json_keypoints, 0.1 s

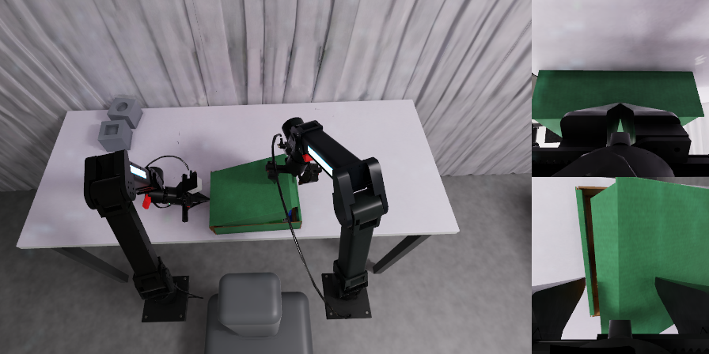R 317 -103 147, -2 21 -98, -5 98 22, 80. L 306 167 55, 12 -85 -51, 99 13 1, 0. Camera -159 -43 1004, 50 1 -87, -1 -100 -2
{"right": {"points": [319.5, -129.2, 264.7, 319.7, -152.2, 136.7, 315.2, -54.7, 158.3]}, "left": {"points": [291.7, 269.7, 115.9, 315.5, 168.6, 55.1, 295.7, 166.1, 54.8]}}

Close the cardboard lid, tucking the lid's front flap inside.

{"right": {"points": [322.0, -125.0, 243.3, 324.2, -146.9, 115.1, 319.4, -49.4, 137.5]}, "left": {"points": [291.7, 269.7, 115.9, 315.5, 168.5, 55.1, 295.6, 166.0, 54.8]}}
